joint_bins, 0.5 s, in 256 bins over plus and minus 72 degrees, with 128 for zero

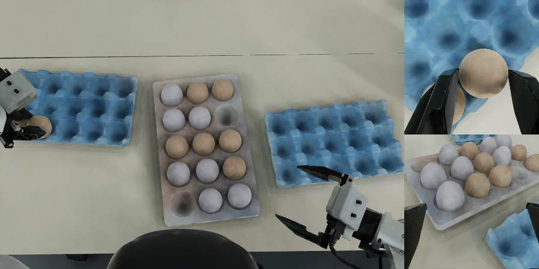R joints 14 -42 -18 -21 32 2 65, 199 -149 96, 45 85 -28, 89 -45 9, 82. L joints -71 73 -58 48 -30 18 -73, 329 306 57, 29 -36 -89, -76 -65 2, 38. Camera 65 -3 725, 35 0 -94, 1 -100 0

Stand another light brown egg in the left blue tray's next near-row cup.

128 128 128 128 128 128 128 255 129 126 128 130 128 127 129 159
